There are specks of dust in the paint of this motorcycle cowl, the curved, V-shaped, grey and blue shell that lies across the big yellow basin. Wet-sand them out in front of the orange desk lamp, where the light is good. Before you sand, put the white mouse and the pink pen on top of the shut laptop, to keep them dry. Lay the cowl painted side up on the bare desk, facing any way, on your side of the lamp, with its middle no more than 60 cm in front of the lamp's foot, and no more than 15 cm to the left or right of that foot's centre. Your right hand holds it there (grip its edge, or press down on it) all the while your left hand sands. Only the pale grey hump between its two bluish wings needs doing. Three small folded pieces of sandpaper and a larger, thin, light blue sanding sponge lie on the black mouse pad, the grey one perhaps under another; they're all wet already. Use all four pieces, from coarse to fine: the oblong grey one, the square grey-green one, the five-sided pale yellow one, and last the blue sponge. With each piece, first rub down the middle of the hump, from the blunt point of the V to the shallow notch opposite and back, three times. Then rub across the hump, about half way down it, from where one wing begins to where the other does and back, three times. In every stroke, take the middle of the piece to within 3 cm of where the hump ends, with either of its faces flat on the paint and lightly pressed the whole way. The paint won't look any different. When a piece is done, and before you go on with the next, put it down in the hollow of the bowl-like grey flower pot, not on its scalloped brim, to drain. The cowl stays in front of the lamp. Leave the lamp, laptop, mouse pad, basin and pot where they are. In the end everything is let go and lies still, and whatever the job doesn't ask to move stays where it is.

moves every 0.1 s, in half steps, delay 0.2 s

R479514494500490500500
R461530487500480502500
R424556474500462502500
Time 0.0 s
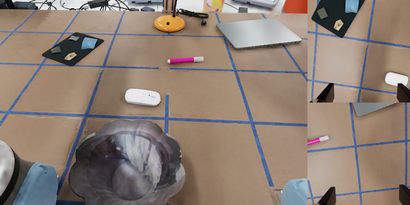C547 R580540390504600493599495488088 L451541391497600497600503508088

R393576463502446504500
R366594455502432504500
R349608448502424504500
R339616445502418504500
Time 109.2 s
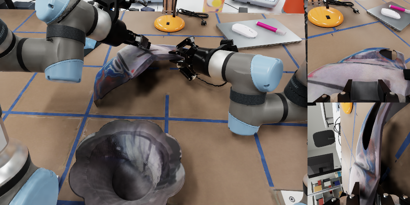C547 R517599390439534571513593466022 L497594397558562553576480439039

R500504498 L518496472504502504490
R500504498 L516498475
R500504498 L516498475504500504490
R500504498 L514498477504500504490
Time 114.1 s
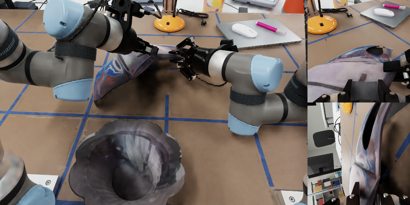C547 R517599390439534571513593466022 L503592389554560559577495436039

R500504498 L485506515492498497490
R500504498 L487506513494500497490
R500504498 L487506515494500497490
R500504498 L485506517494500497490
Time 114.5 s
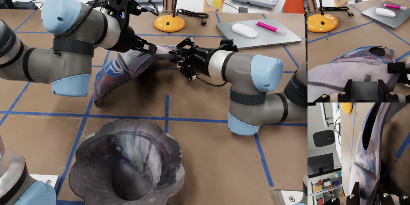C547 R517599390439534571513593466022 L501592390555560558577492436039

R500504498 L485506517494498499490
R500504498 L487506515
R500504498 L487506515494498499490
R500504498 L486506519494498499490
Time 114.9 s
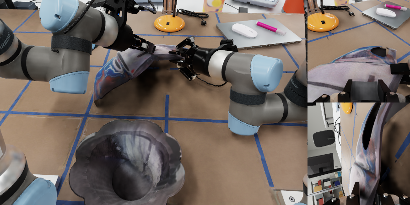C547 R517599390439534571513593466022 L500592392556561557576490436039

R500504498 L483506517
R500504498 L485506515
R500504498 L487506515
R500504498 L485506517496500498490
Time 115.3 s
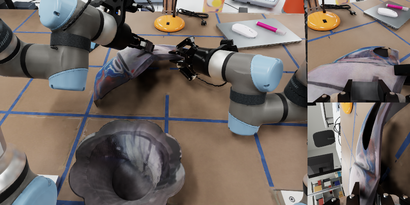C547 R517599390439534571513593466022 L499593393556561556577489437039

R500504498 L485506517
R500504498 L487506515
R500504498 L489508515
R500504498 L489508513
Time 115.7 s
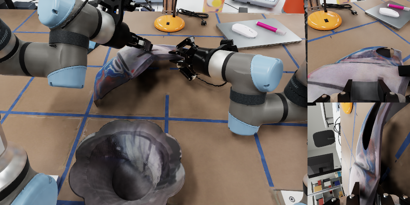C547 R517599390439534571513593466022 L498593395556562556576487437039

R500504498 L489506513498500498490
R500504498 L489506513
R500504498 L489506513
R500504498 L489506513496498498490
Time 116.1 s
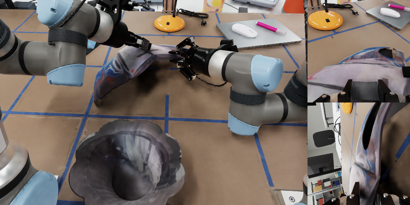C547 R517599390439534571513593466022 L497593397557561555576487437039

R500504498 L489506513
R500504498 L489506515
R500504498 L487508517496500498490
R500504498 L486508519494500499490
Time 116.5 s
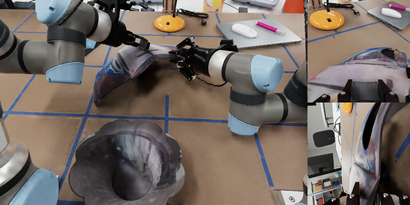C547 R517599390439534571513593466022 L496594398557562555576485437039

R500504498 L484508521494500497490
R500504498 L484508519494500497490
R500504498 L484508521494500497490
R500504498 L484510521494500497490
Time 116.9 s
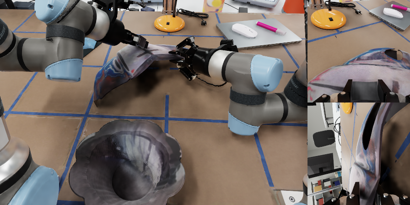C547 R517599390439534571513593466022 L494594400558562553576483437039

R500504498 L482510524494500497490
R500504498 L484508521
R500504498 L484508521
R500504498 L482510524496498498490
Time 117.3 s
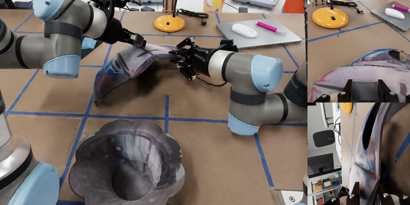C547 R517599390439534571513593466022 L493595403559562552576481438039

R500504498 L482510524494498497490
R500504498 L486508519
R500504498 L486510519494500497490
R500504498 L486510519494500497490
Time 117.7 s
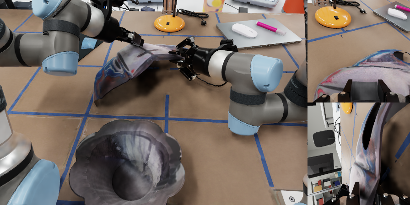C547 R517599390439534571513593466022 L491596406559562551576479438039

R500504498 L486510519494500497490
R500504498 L484512521492500495490
R500504498 L482512524490500495490
R500504498 L486510519492500495490
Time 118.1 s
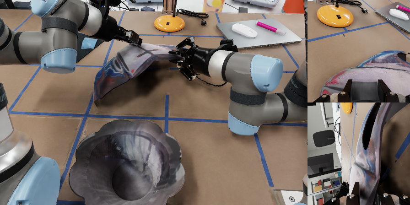C547 R517599390439534571513593466022 L489597408560563550575476439039

R500504498 L484510521490500495490
R500504498 L484512521489498493490
R500504498 L487510517489498493490
R500504498 L488512519489498493490
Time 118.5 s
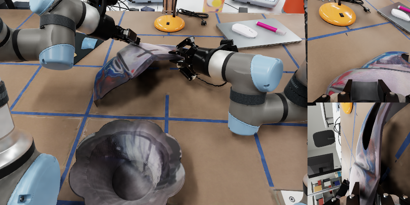C547 R517599390439534571513593466022 L487598411562563547575472440039

R500504498 L486512519487500491490
R500504498 L489512515489500493490
R500504498 L487514515487500493490
R500504498 L485514517487500493490
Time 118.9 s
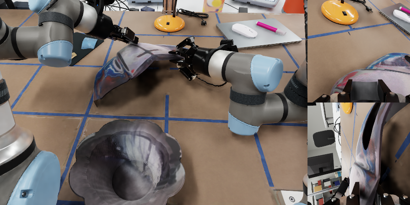C547 R517599390439534571513593466022 L486599413564563545574467441039

R500504498 L489512513487500493490
R500504498 L489512515487500493490
R500504498 L489512513487498493490
R500504498 L489512513487498493490
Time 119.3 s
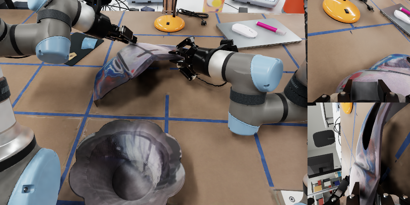C547 R517599390439534571513593466022 L485600415566563541573462443039

R500504498 L491510511492500495490
R500504498 L493510509492500495490
R500504498 L493510509492500495490
R500504498 L493510509492500495490
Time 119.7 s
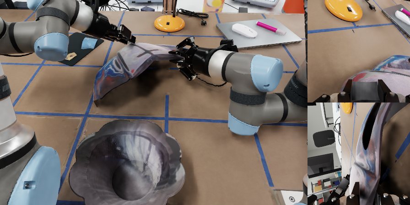C547 R517599390439534571513593466022 L483601417567563539572457445039

R500504498 L493510509492500495490
R500504498 L493510509492500495490
R500504498 L495508506494500497490
R500504498 L494508504
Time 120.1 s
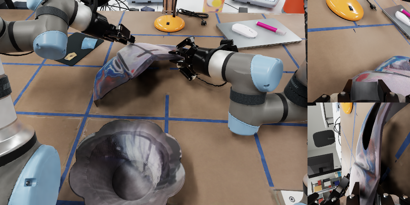C547 R517599390439534571513593466022 L483602418569563537571454446039

R500504498 L494508504496500498490
R500504498 L494508504496498498490
R500504498 L494508504496498498490
R500504498 L496508504494498499490
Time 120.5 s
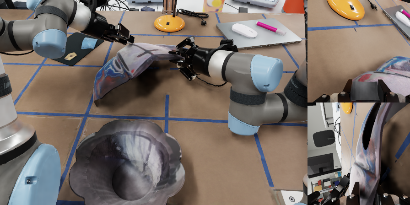C547 R517599390439534571513593466022 L482603418570562535570452447039

R500504498 L496508504494500497490
R500504498 L496508504494500497490
R500504498 L496508504
R500504498 L496508504
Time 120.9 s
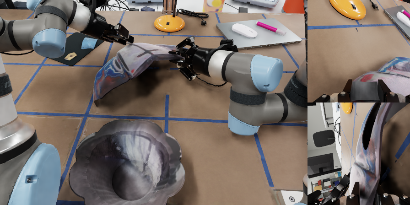C547 R517599390439534571513593466022 L482603419570562535570450448039

R500504498 L496508504496500498490
R500504498 L496508504
R500504498 L496508504496500498490
R500504498 L496508502
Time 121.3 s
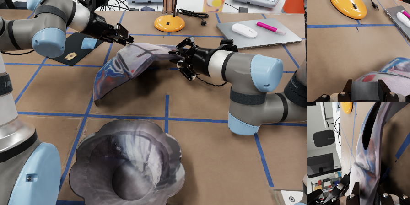C547 R517599390439534571513593466022 L481604420571562534569448449039

R500504498 L496506502
R500504498 L498504500
R500504498 L498504500
R500504498 L498504500
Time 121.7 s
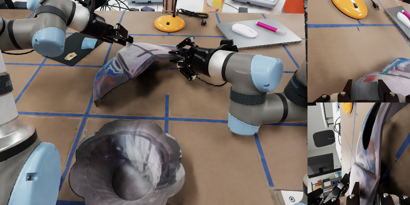C547 R517599390439534571513593466022 L481604420571562533569447450039

R500504498 L498504500
R500504498
R500504498
R500504498
R500504498
R500504498
R500504498
R500504498
R500504498 L489486509502500502490
R500504498 L478470520504500504490
R500504498 L456466522521504512490
R500504498 L438464521538508521490
R500504498 L411472515559512531490
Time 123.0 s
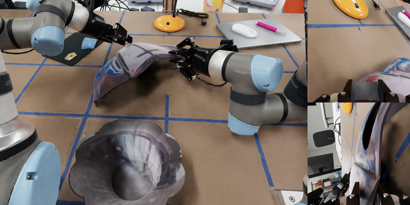C547 R517599390439534571513593466022 L480604421571562533569448449039

R500504498 L392480509574516542490
R500504498 L392506505576516542490
R500504498 L398528503572514542490
R500504498 L424562500555510532490
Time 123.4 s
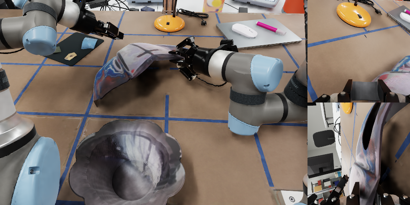C547 R517599390439534571513593466022 L470600423566562543571468437039

R500504498 L446592499538508523490
R500504498 L468592499523504514490
R500504498 L482584498513502507490
R500504498 L492564499506502503490
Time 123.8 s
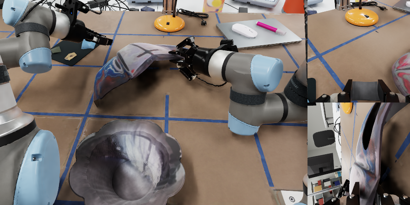C547 R517599390439534571513593466022 L460606424560558555570495429039

R500504498 L496546498
R500504498 L500532498
R500504498 L500524500
R500504498 L500516500
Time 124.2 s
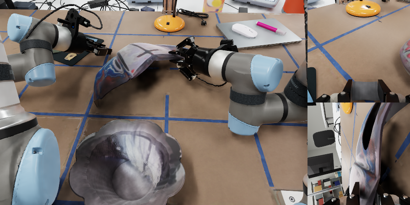C547 R517599390439534571513593466022 L459615424559558557570499428039

R500504498 L500510500
R500504498 L500504500
R500504498
R500504498
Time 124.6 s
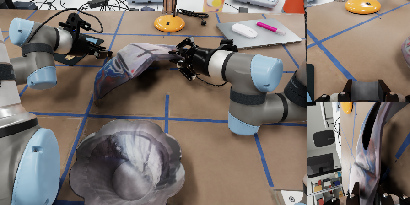C547 R517599390439534571513593466022 L459617424559557557570499428039

R500504498
R500504498
R500504498
R500504498 L500500500500500500514
R500504498 L500500500500500500511
R500504498 L500502500500500500511
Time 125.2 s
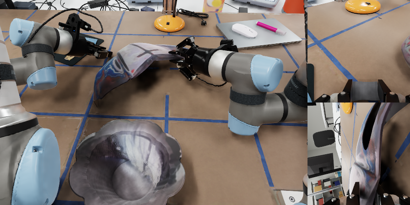C547 R517599390439534571513593466022 L459617424559557557570499428039

R500504498 L500502500500500500511
R500504498 L500504500500500500509
R500504498 L500504500
R500504498 L500504500
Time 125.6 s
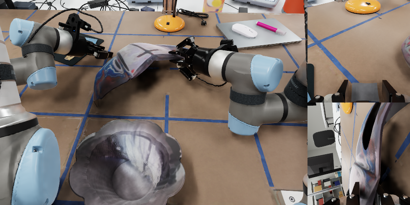C547 R517599390439534571513593466022 L459617424559557557570499428050

R500504498 L500504500
R500504498 L500504500
R500504498 L500504500
R500504498 L500504500
R500504498 L500504500
R500504498 L500504500
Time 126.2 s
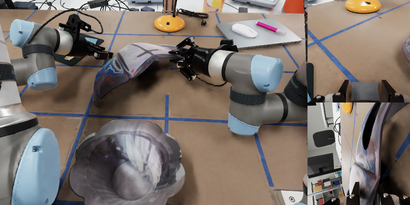C547 R517599390439534571513593466022 L459618424559557557570499428049

R500504498 L500506500
R500504498 L500506498
R500504498 L500500500
R500504498
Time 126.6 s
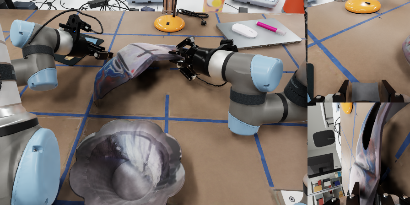C547 R517599390439534571513593466022 L459618424559557557569500428049

R500504498 L500498500
R500504498 L500496498
R500504498 L500494498
R500504498 L500494498
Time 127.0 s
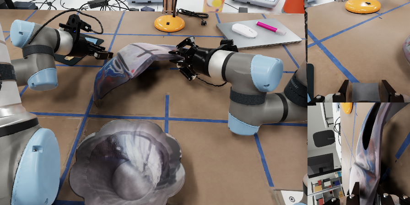C547 R517599390439534571513593466022 L459618424559557557569500428049

R500504498 L500494498
R500504498 L500496498
R500504498
R500504498 L500496498
